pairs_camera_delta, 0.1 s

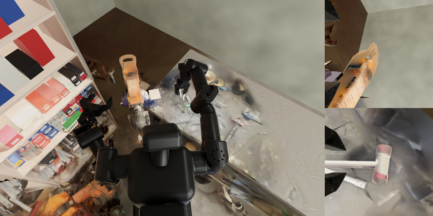R 136 -114 1372, -2 41 91, 100 -6 5, 42. L -367 -85 1150, 22 -70 68, 97 21 -10, 103. Camera 1185, 0 -48 -88

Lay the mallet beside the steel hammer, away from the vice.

R: position x=+3 y=+4 z=+7 rotation rx=-0.9 ry=+0.6 rz=-0.5 grip=-42
